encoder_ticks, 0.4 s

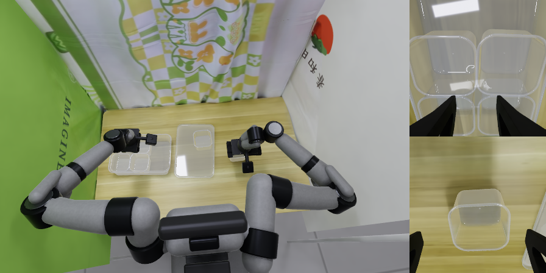R joints -4 74 -6 -142 -24 -50 -92, 312 -186 135, 2 -2 -100, 1 100 -2, 89. L joints -60 74 -72 -117 -5 28 -63, 380 274 132, 0 0 -100, -100 9 0, 35. Camera -36 -10 1126, 41 -2 -91, -8 -100 -2
1997,2886,1979,433,1770,1478,999,89,1367,2895,1234,716,1988,2362,1335,35

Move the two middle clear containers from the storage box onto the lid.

2021,2933,2021,421,1782,1486,1034,89,1383,2884,1233,726,1980,2363,1346,36
